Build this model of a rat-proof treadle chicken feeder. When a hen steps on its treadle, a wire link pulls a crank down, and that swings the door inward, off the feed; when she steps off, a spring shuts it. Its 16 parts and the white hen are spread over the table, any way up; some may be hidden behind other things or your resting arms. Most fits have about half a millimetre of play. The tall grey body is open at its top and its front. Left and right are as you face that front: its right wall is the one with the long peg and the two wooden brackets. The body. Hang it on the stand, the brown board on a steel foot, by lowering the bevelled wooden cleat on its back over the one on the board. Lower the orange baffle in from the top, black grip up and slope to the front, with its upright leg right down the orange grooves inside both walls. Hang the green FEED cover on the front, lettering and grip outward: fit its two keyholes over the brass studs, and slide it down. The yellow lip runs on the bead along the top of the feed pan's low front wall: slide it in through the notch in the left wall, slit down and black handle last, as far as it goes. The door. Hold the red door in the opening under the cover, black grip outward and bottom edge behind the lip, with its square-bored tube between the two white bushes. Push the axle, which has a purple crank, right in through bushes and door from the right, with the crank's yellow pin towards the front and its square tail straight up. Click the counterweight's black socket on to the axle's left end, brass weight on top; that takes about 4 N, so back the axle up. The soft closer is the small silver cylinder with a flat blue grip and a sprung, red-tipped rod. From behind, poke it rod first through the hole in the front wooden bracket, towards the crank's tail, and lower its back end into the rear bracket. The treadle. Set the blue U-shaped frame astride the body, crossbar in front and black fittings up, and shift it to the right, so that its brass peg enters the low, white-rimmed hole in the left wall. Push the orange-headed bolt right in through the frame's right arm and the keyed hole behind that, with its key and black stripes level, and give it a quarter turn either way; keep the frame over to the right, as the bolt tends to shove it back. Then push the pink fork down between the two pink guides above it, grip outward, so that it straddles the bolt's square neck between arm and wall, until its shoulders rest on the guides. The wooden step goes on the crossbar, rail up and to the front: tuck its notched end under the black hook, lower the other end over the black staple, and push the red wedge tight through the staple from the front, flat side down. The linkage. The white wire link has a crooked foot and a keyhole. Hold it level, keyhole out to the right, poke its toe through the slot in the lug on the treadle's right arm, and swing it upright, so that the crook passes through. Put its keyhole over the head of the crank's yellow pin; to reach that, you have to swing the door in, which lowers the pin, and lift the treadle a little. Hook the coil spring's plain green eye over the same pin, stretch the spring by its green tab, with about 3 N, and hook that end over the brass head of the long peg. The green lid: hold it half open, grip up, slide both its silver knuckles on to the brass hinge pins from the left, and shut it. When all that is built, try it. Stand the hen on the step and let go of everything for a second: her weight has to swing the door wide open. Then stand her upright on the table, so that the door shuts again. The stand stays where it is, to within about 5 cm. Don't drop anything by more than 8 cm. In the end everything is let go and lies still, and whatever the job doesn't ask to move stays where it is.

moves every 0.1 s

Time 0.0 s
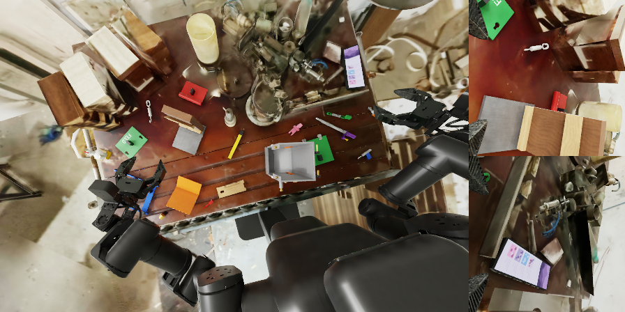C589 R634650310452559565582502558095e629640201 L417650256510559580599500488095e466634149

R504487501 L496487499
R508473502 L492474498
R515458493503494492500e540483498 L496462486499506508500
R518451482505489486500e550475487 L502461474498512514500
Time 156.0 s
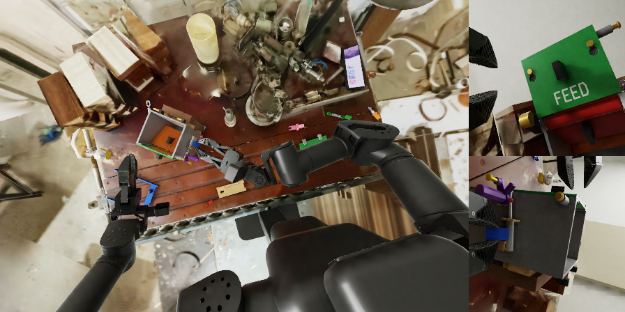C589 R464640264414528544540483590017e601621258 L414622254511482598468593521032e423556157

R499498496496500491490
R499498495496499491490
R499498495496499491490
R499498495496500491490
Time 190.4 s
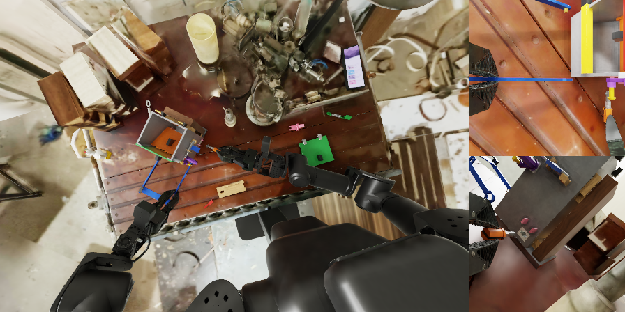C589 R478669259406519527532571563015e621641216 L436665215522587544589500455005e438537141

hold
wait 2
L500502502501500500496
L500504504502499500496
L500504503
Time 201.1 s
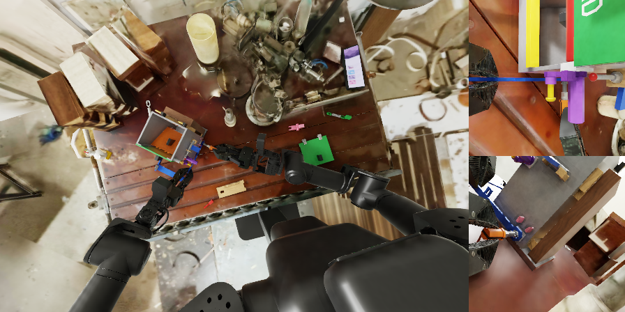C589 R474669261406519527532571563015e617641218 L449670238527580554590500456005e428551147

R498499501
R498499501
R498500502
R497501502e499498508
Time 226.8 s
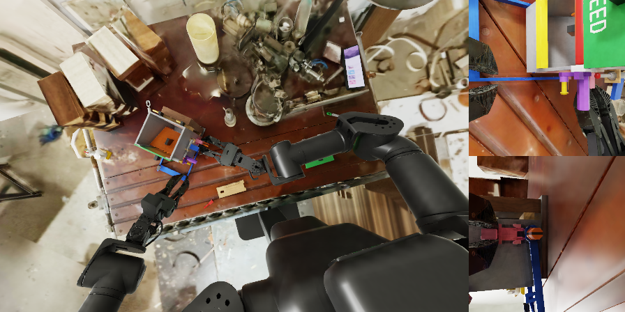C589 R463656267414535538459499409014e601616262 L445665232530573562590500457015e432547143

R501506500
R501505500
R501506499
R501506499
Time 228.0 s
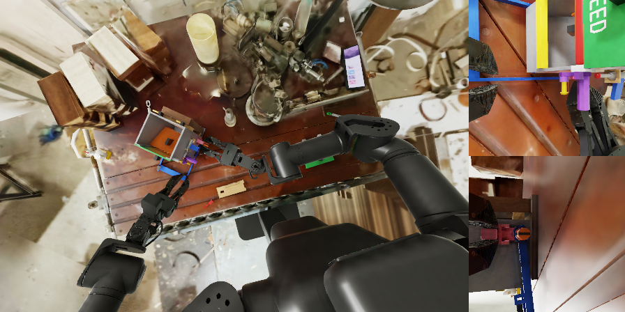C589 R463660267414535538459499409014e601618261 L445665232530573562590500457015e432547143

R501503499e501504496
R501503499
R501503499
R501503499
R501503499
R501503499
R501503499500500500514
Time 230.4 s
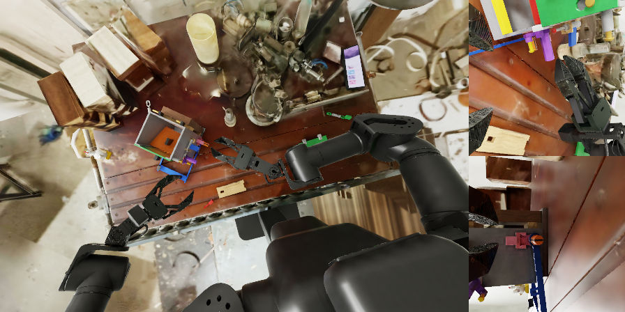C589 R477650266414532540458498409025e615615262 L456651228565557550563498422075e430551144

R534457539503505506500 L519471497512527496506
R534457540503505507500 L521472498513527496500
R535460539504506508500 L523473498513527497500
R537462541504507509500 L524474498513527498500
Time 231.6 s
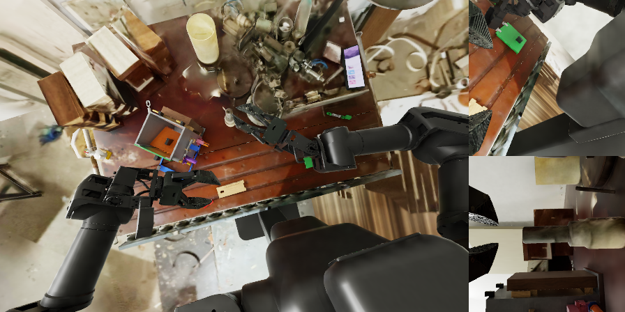C589 R497628290415512551448496415025e638607260 L489624223585548479455548425078e421572164

L527488501517526503500
L527489502517526504500
L525492502517526504500
L524495502517526504500
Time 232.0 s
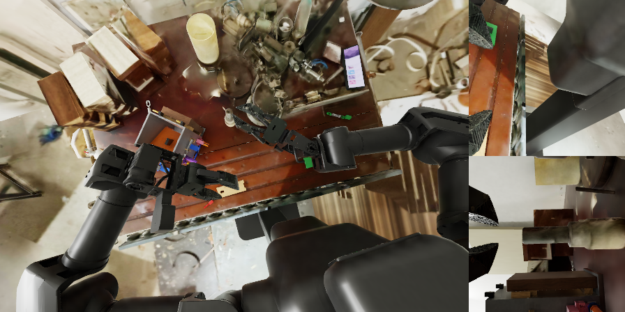C589 R497628290415512551448496415025e638607260 L499621223570559461429557459078e421580179

L522499502517526504500e509526544
L520501502516527504500e512524546
L518505501515526504500
L515508502516526505500
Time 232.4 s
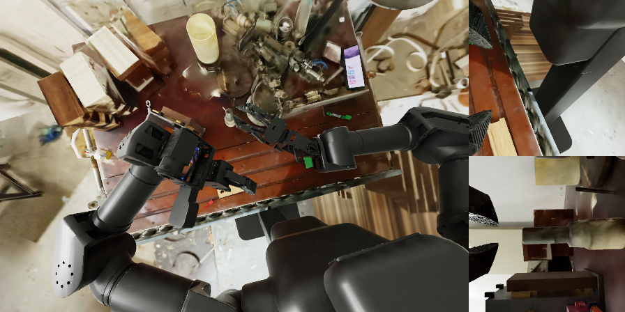C589 R497628290415512551448496415025e638607260 L507623224549574453417556502078e425588198

L512512501515527506500
L510516500514527507500
L505520499514527507500
L500523499514527508500
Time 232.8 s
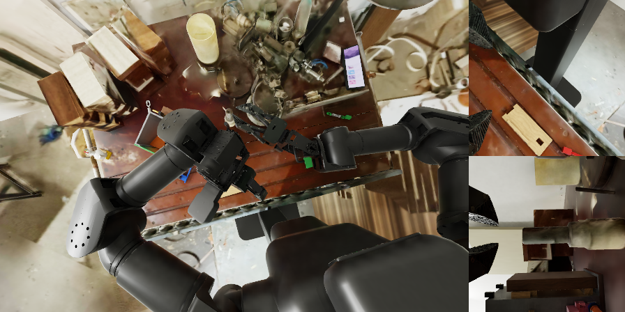C589 R497628290415512551448496415025e638607260 L510631223523587456421543544078e433588215

L496528498514527509500
L493531497513527509500
L489536494512527509500
L486539492513527510500
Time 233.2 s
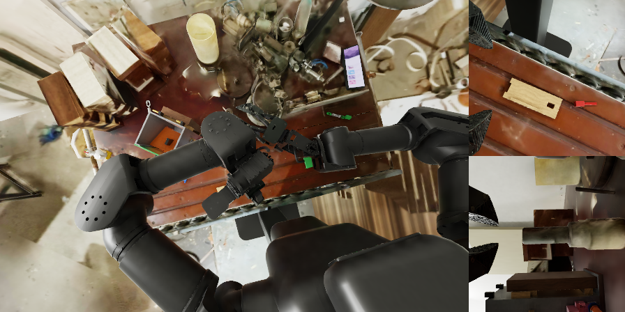C589 R497628290415512551448496415025e638607260 L507645222496595470441522577078e440585226

L483543488512527510500
L480546485512527510500
L482539485508521508500
L486529485505515505500
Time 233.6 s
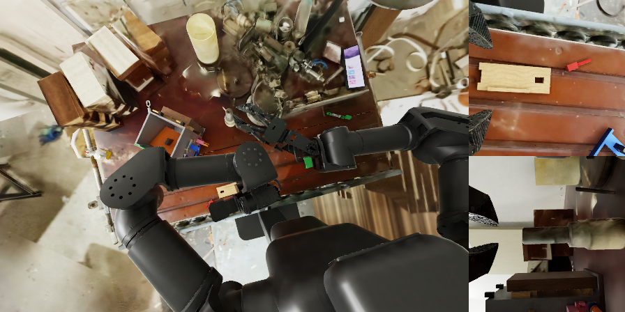C589 R497628290415512551448496415025e638607260 L500662218477597490468502595078e445587230

L492515493503507503500
L498504495e502498503
hold
hold
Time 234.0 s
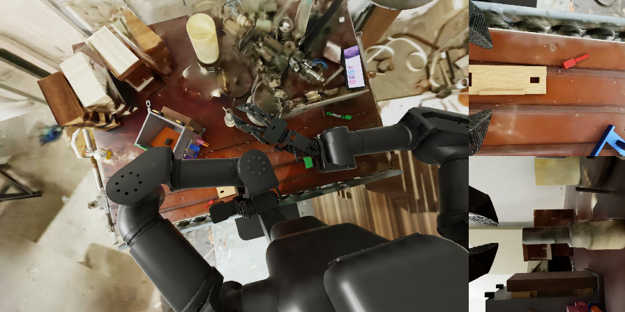C589 R497628290415512551448496415025e638607260 L499664216475597492471500596078e446588231

hold
hold
L497510499
L494519499
L493523495
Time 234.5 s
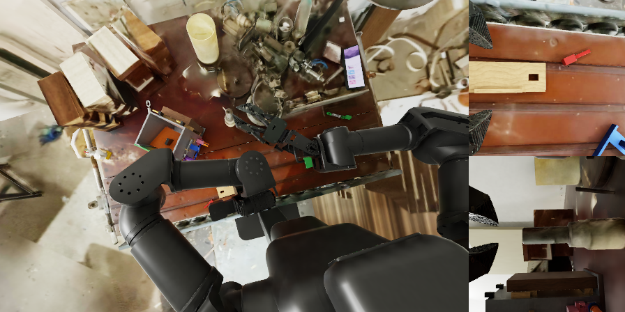C589 R497628290415512551448496415025e638607260 L497669217475597494472499596078e446591230

L494522495e498504497
L495518495e499498500
L494513501
L496510500
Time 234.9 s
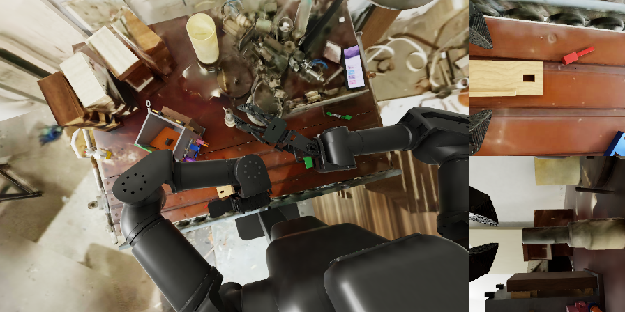C589 R497628290415512551448496415025e638607260 L495676216475597493472499596078e446592229

L497508498
L499504498e500493503
Le501491505
L499499503
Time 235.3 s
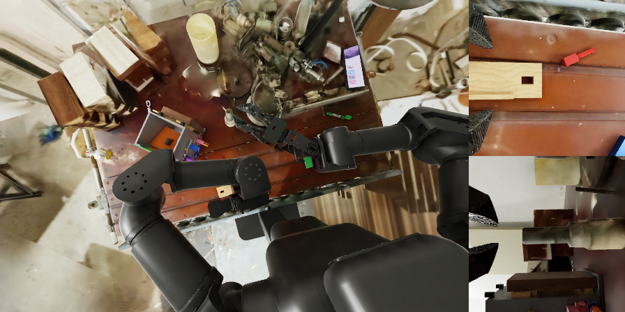C589 R497628290415512551448496415025e638607260 L495677215475597492471500596078e446591229

hold
hold
hold
L499500500500500500460
L500500500500500500460
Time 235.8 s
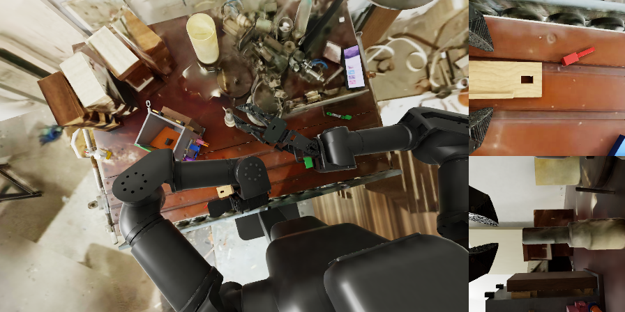C589 R498628290415512551448496415025e638607260 L495677215475597492472500596063e446591229

L500500500500500500460
L500500500500500500460
L500500500500500500460
L500500500500500500460
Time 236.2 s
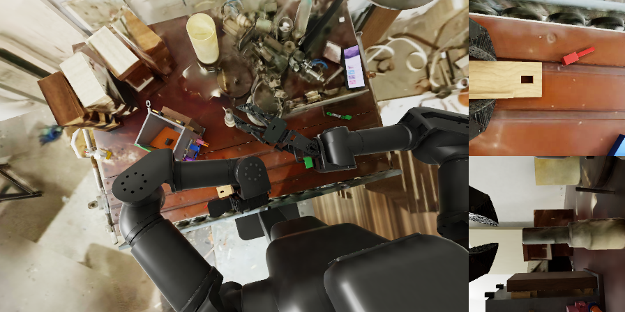C589 R498628290415512551448496415025e638607260 L495677215475597493472500596048e446591229

L500500500500500500460
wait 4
L500491500
L500482499
L504471496500492499490
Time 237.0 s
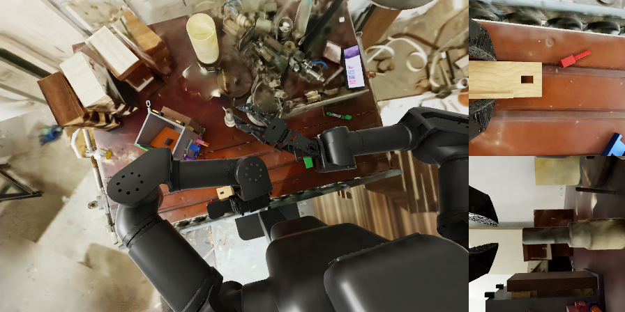C589 R498628290415512551448496415025e638607260 L495672214475596491469501595048e445587230

L509463491499485499490e493460503
L508467488498478499490e487462496
L504473488498475500490
L497482485496472499490
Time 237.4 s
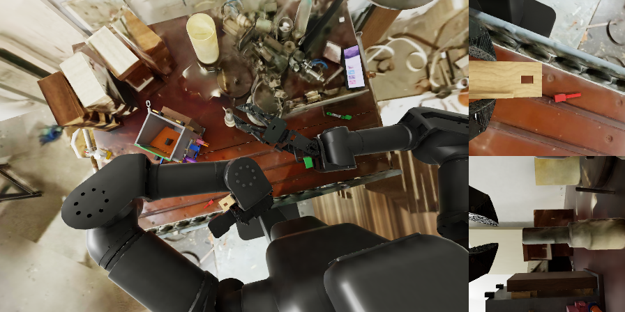C589 R498628290415512551448496415025e638607260 L498660208482596480440506580048e438576225

L493488485496472498490
L487494488496472499490
L482497489496473499490
L477500493496473499490
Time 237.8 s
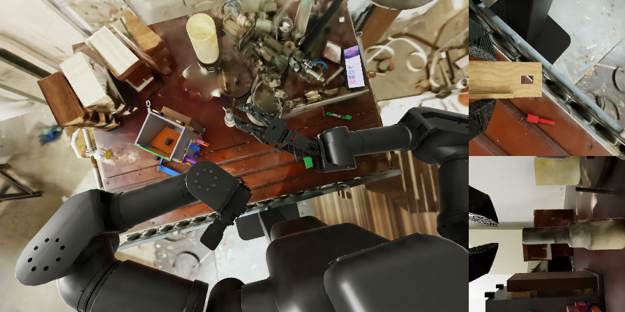C589 R498628290415512551448496415025e638607260 L492658204494595469415511551048e426574205

L475501495496473498490
L469503500495472498490
L465503502495471499490
L460504508496470499490
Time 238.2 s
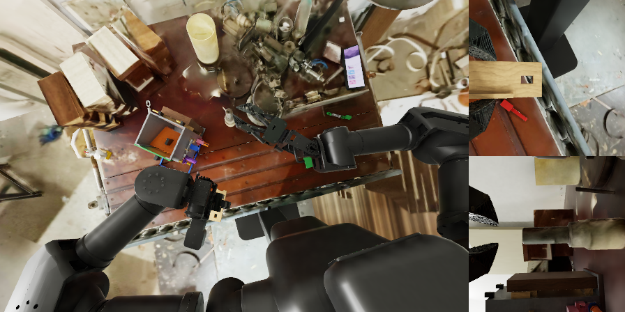C589 R498628290415512551448496415025e638607260 L479659204510593464402515513048e420574182

L459504510496471499490
L457504514496471499490
L456503516496472499490
L457503520496472499490
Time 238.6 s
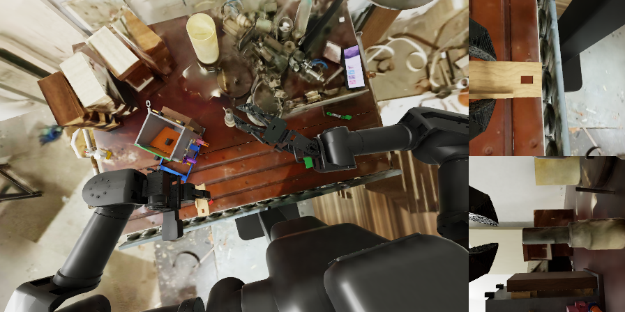C589 R498628290415512551448496415025e638607260 L462660209526590465405517473048e420575169

L459503521496474499490
L460503522496475499490
L462504522496475499490
L464506523496475499490
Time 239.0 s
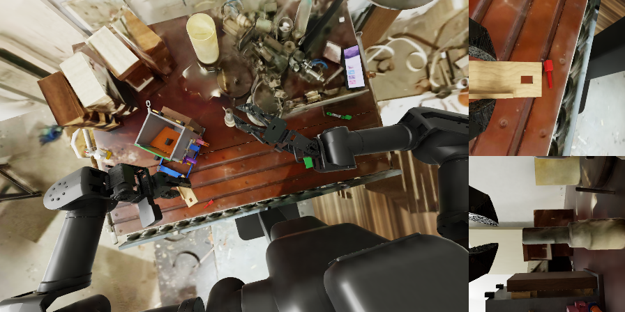C589 R498628290415512551448496415025e638607260 L447661218539588473422516440048e420575170

L464507524496475499490
L466511526495474499490
L467514527495473499490
L475514520495479500490
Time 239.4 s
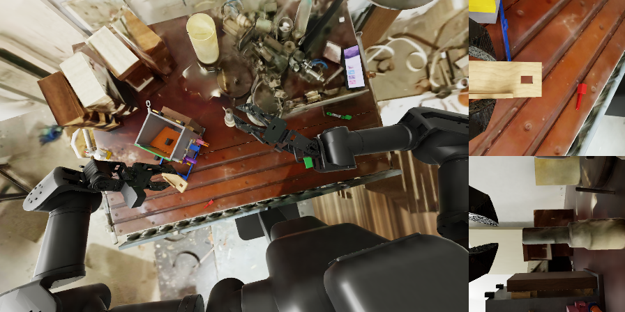C589 R498628290415512551448496415025e638607260 L433665229549586484449514415048e420576176

L482514514496484500490e501510508
L492508507498492499490e501508502
L498504499499497500490
L501501498
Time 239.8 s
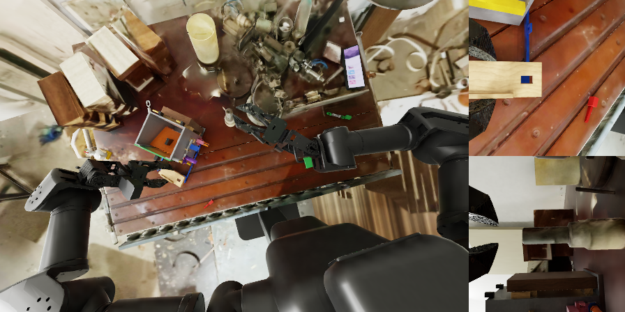C589 R498628290415512551448496415025e638607260 L430668232551585487458511410048e420578178

hold
hold
hold
L498501501
L497503501
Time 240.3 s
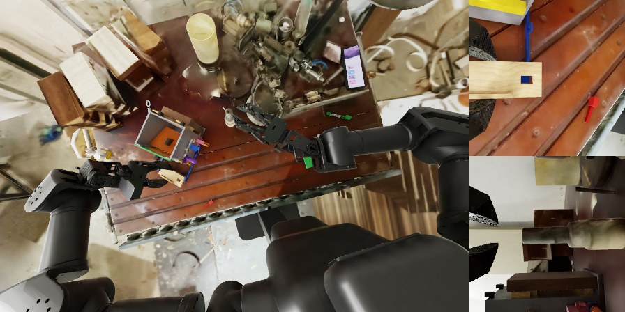C589 R498628290415512551448496415025e638607260 L430668232550585488458512410048e420578178

L497504502
L497504502499500500490
L498503501
hold
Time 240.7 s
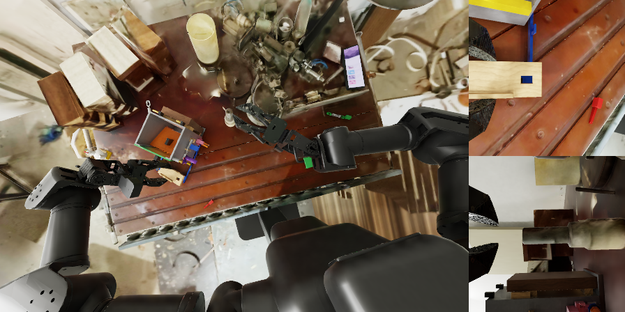C589 R498628290415512551448496415025e638607260 L429669233550586487458511410048e420579180

hold
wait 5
L499500500
L498501501
L497501501
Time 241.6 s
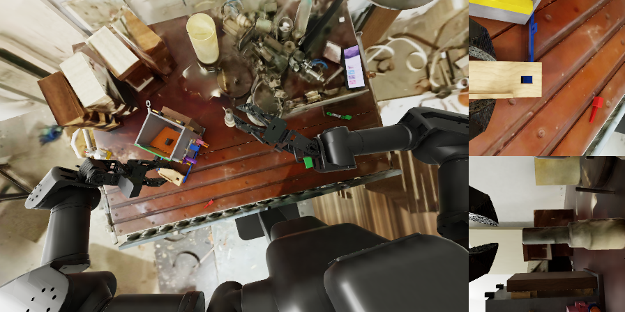C589 R498628290415512551448496415025e638607260 L428669233550585487458511410048e420579181

L496501501
L496501501
L496501501500500501490
L497501501
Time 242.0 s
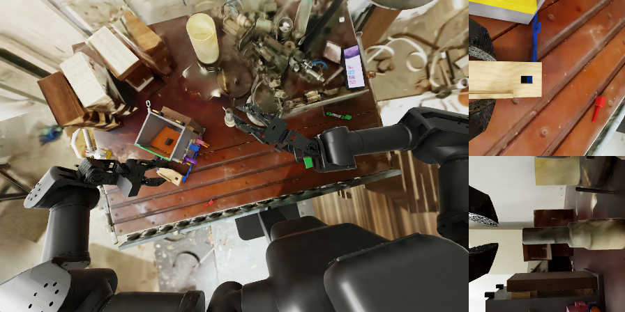C589 R498628290415512551448496415025e638607260 L427670233550586487458511410048e421580182

L496501502501500502490
L498500502
L499499503
L499499502
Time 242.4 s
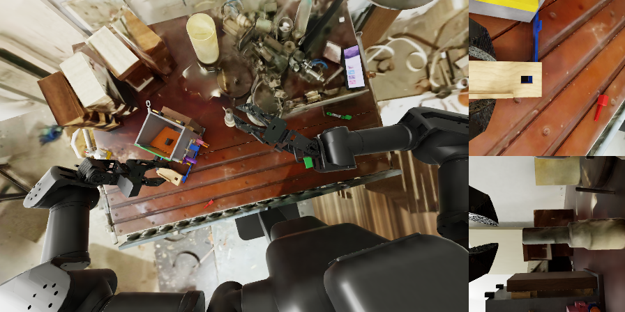C589 R498628290415512552448496415025e638607260 L426670233549586487458510410048e421579182

L499499502
L499499502
L499499502
L499499502
L499499502
L499499502
L499499502
hold
